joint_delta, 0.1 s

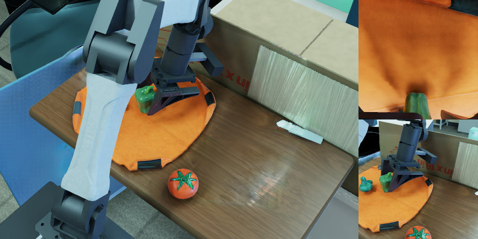R joints 12 129 102 -78 -11 36, 316 128 36, -29 14 -95, -43 -90 0, 69. Camera -154 -346 759, 50 40 -77, 62 -78 0

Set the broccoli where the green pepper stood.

R523406479523527437499
